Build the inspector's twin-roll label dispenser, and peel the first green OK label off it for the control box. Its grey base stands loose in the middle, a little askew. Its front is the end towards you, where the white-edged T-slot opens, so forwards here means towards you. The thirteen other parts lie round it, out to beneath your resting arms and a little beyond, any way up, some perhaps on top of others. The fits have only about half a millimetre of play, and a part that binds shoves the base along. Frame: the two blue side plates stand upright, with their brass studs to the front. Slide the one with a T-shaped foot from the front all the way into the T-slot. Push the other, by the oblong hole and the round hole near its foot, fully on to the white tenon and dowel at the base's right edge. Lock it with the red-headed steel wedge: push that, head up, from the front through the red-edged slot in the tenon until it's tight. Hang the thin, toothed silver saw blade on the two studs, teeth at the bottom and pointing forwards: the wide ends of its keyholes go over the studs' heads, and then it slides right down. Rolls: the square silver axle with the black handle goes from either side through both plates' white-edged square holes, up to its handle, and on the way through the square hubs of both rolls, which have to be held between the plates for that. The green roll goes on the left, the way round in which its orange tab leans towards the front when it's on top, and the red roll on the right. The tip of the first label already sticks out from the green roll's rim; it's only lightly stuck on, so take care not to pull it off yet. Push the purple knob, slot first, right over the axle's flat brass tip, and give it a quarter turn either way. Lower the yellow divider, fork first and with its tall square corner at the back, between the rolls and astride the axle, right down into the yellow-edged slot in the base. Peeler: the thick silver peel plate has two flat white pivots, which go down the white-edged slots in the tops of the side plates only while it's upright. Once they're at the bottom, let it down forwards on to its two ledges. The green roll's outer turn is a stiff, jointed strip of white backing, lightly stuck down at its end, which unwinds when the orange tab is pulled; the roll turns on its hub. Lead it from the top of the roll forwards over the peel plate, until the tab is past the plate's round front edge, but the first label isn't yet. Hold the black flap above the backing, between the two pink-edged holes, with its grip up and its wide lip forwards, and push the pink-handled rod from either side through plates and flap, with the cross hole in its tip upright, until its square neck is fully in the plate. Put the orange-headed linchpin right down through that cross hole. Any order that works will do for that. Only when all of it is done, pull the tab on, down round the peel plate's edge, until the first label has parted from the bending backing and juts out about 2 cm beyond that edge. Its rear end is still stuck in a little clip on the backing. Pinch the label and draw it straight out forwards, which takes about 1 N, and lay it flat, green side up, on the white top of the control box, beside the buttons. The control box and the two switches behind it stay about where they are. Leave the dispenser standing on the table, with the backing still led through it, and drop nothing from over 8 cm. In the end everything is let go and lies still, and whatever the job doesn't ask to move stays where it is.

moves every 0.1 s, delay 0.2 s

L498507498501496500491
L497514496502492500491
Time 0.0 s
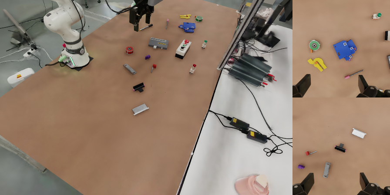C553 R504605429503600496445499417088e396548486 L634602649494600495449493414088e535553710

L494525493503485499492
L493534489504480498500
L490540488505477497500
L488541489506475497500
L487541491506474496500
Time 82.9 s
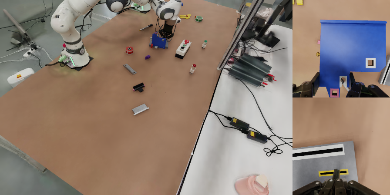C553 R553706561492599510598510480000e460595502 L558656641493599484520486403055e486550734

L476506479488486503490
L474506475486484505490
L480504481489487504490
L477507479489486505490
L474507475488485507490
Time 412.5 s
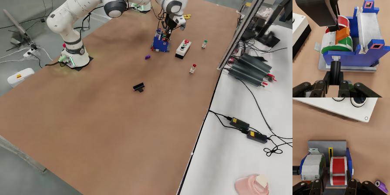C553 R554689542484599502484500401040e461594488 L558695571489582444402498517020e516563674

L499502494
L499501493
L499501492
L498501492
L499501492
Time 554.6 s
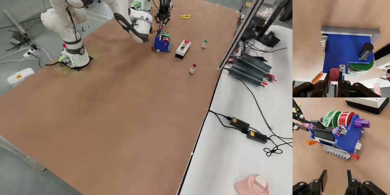C553 R515683533538575553528545415042e432571454 L542681567489562423599502488017e518557685

R522494502508493496500 L499500502
R522494501508494496500e515523489 L499500502
R522495500507495496500e514520492 L499500502
R522494497505497496500 L499500502
R521493495504499496500 L499500502
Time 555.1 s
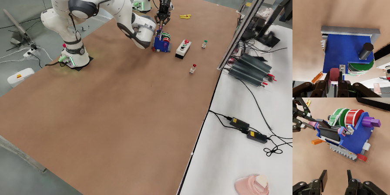C553 R516684536532571562534552422042e436578449 L542681567489562423599502488017e518557685

R522489496503500495500 L499500502
R522487496503501495500 L499500502
R521487496502501495500 L499500502
R517490496502500496500 L499500502
R511494497501500497500
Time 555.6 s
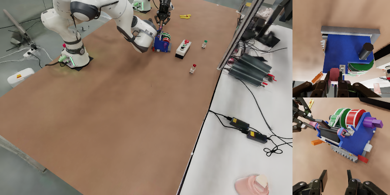C553 R518684535532570564536554424042e438580449 L542681567489563423599502488017e518557685

R505498498
hold
R499502499
R499501499
hold
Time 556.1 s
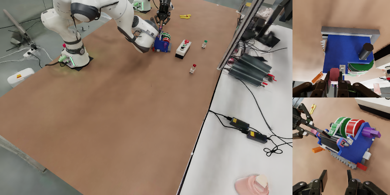C553 R521682535534568565538554424042e439581449 L542681567489563423599502488017e518557685

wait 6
L500500500
L501500499
L502500499
L502500499
L502500499
L502500499
L502500499
L502500499
L502500499
L502500499
L502500499
L502500499
L502500498
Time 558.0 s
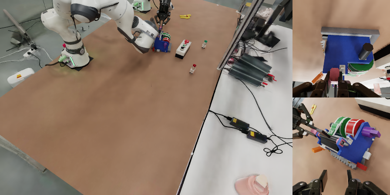C553 R521682535534568565537554424042e439582448 L542681567489563423599501487017e518557685

L502500498
L502500498
L502500498
L502500498
L502500498
L502500498
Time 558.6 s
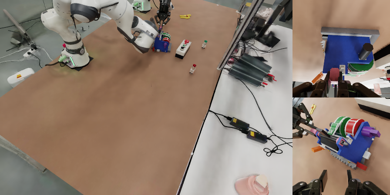C553 R521682535534568565537553424042e439581448 L542681567489563423599501487017e518557685

L502500498
L502500498
L501500498
L501500498499500500518
L501500498499500500518
L501500499499500500518
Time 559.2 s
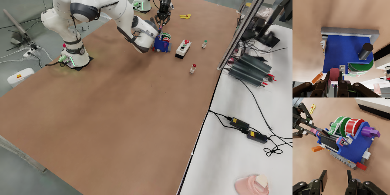C553 R521682535534568565538553424042e438581448 L542681567489563423599501487017e518557685

L499501499500500500509
L494502500
L492503500
L492503500
L493503500
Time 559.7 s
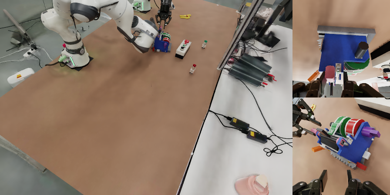C553 R521682535534568565538553424042e438581448 L544681567490562422599501489035e518557685

L494503501
L497503501
L498503501
L501496511
L503488520
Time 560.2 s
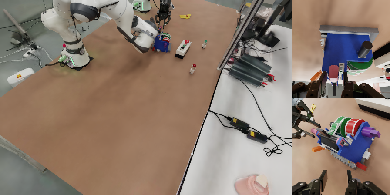C553 R521682535534568565537553424042e438581448 L542681567490563423599501488035e518557686

L508482533503500501500
L514474544505500501500
L516472544504499500500
L520477546508499500500
L523486548512499500500
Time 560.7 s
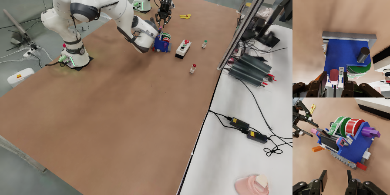C553 R521682535534568565537553424042e438581448 L545680574488566426599503487035e518555690

L524492545514499501500
L527497544516498501500
L529501545517498500500
L527501541516498500500
L527501541516498500500
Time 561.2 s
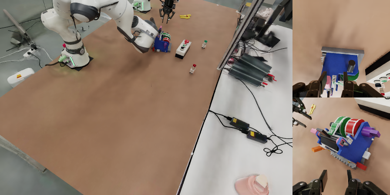C553 R521682535534568565537553424042e438581448 L553680588487579441599507488035e518551698

L527501542516498501500
L524499539515498501500
L525499541515498501500
L526500542516498501500
L523499539515498501500
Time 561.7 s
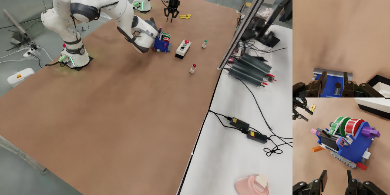C553 R521682535534568565537553424042e438581448 L564684601488591461599510492035e520551700

L525499538516498501500
L527498537517498501500
L527498532515498501500
L531500532516498500500
L533504533518498500500
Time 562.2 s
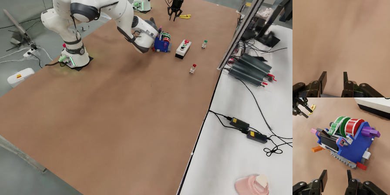C553 R521682535534568565537553424042e438581448 L573687618487598484599513496035e523551701

L532506530517499500500
L535509530518499499500
L537511531520499499500
L535510529519498499500
L537510529519498498500
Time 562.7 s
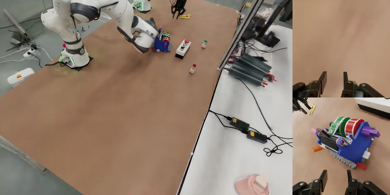C553 R521682534534568565537553424042e438581448 L581689630486599503599514499035e526553699

L538510531520498498500
L536509530519499498500
L537508531519499498500
L538509532520499498500
L536507530519499498500
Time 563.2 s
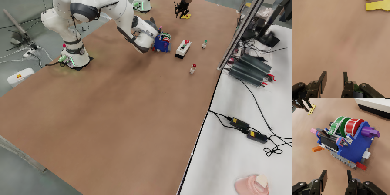C553 R521682534534568565537553424042e438581448 L591693642486596526599514504035e531557691

L537508531520499497500
L539508533521499497500
L536507530519499497500
L538507531520499497500
L539507533521499497500
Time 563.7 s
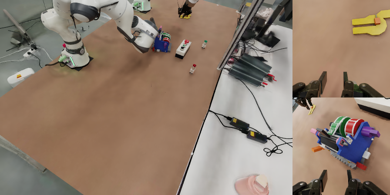C553 R521682534534568565537553424042e438581448 L601696654486587547599511508035e536564682

L537506531519499497500
L538507532520500497500
L539506534521500497500
L534504528518500497500
L534504527518500497500
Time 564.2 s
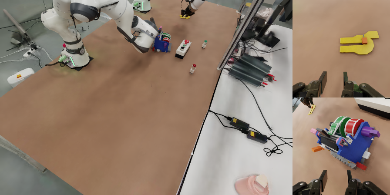C553 R521682534534568565537553424042e438581448 L611700667487574566599508511035e541574672

L534504527518500497500
L529501522514500497500
L528501520513500497500
L525499519512501497500
L524498518512501497500
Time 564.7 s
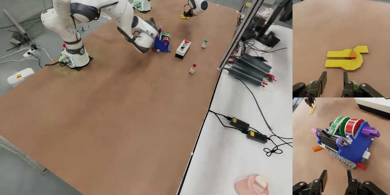C553 R521682534534568565537553424042e438581448 L619703676487561578599504513035e546585665

L522497516511501498500
L520497513510500498500
L518497512508500498500
L517497511507501498500
L515496509506501498500
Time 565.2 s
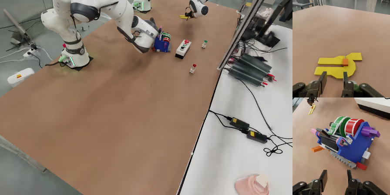C553 R521682534534568565537553424042e438581448 L623704681488553584599502513035e548592662

L514495508506501498500
L514494509506500498500
L514494509506500498500
L513495508505500499500
L512495506504501499500
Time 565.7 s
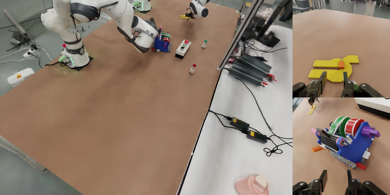C553 R521682534534568565537553424042e438581448 L625705683488549586599501513035e549595661

L510495504504501499500
L509494503503501499500
L509493503503501499500
L509493503503501499500
L507494503
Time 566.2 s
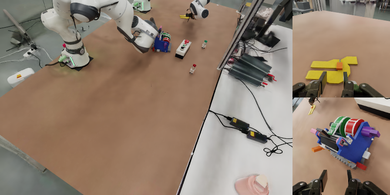C553 R521682534534568565537553424042e438581448 L626705684488547587599500513035e550597661

L505497502
L503499501
L501500501
hold
hold
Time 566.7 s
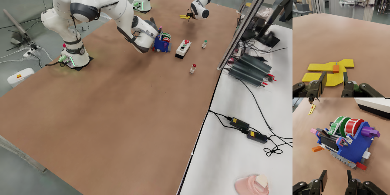C553 R521682534534568565537553424042e438581448 L628704685489546588599499513035e550598661

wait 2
L498503506
L497506513500501500500
L496509518
L494512521
L494514521499502499500
L495513519
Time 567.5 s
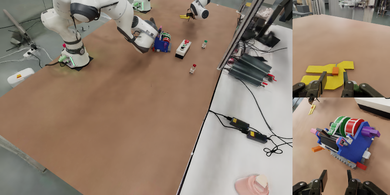C553 R521682535534568565537553424042e438581448 L628705688489544589599499513034e550598661

L495510513
L495508511
L496507509
L496506508
L496507509
